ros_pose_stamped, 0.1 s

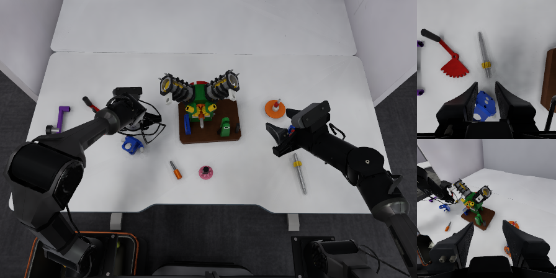R 305 -181 244, 69 53 -50, 59 -80 -3, 60. L 376 230 63, 27 20 -94, 16 -97 -16, 35. Camera -1 3 849, 39 -1 -92, 1 -100 2
right_pose: {position: {x: 0.3054, y: -0.1811, z: 0.2443}, orientation: {x: -0.824, y: -0.263, z: -0.472, w: 0.170}}
right_gripper: {position: 0.0604}
left_pose: {position: {x: 0.3761, y: 0.2301, z: 0.0632}, orientation: {x: -0.983, y: -0.066, z: -0.143, w: 0.093}}
left_gripper: {position: 0.0352}

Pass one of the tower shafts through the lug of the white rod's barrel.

right_pose: {position: {x: 0.2947, y: -0.1791, z: 0.2390}, orientation: {x: -0.815, y: -0.290, z: -0.468, w: 0.183}}
right_gripper: {position: 0.0596}
left_pose: {position: {x: 0.3856, y: 0.2256, z: 0.0611}, orientation: {x: -0.977, y: -0.085, z: -0.160, w: 0.110}}
left_gripper: {position: 0.0345}
